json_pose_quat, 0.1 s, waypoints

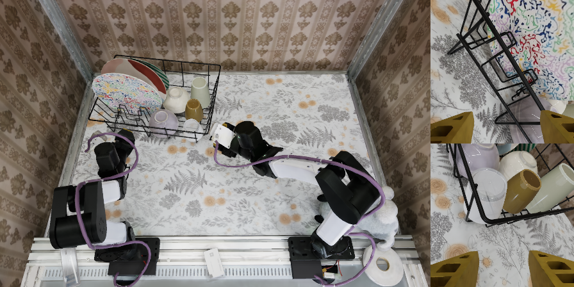R 353 10 138, 66 58 -48, 75 -46 48, 39. L 357 352 112, 93 9 -35, 33 -57 75, 48. Camera -164 24 992, 49 0 -87, 0 -100 0
{"right": {"position": [0.353, 0.010, 0.138], "rotation": [0.034, -0.685, -0.520, -0.509], "gripper": 0.039}, "left": {"position": [0.357, 0.352, 0.112], "rotation": [0.230, 0.715, 0.402, 0.523], "gripper": 0.048}}

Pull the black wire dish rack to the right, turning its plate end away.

{"right": {"position": [0.346, 0.078, 0.141], "rotation": [0.036, -0.582, -0.647, -0.492], "gripper": 0.038}, "left": {"position": [0.361, 0.365, 0.127], "rotation": [0.325, 0.610, 0.522, 0.500]}}
